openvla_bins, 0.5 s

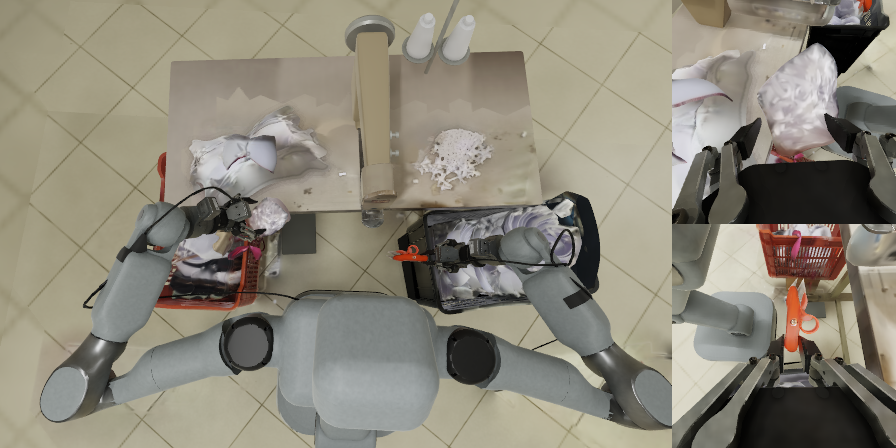R 258 102 1073, -57 14 81, -1 -99 17, 21. L -212 -22 1027, 52 -7 85, 37 91 -15, 82. Camera 1138, 0 -16 -99

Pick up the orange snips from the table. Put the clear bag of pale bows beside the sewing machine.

128 128 128 128 128 128 0 211 57 137 126 124 183 102
